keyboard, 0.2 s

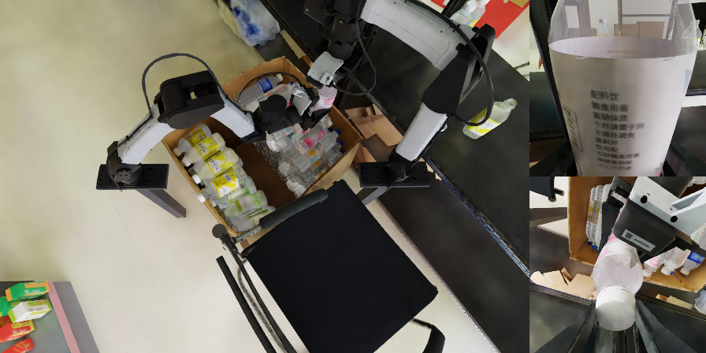R 181 630 500, 3 100 -2, -82 3 58, 30. L 180 755 500, 90 5 43, 43 -2 -90, 55. Camera 829, 0 94 33, 100 0 0

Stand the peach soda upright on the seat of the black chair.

R> s1 x8 L> s1 x3
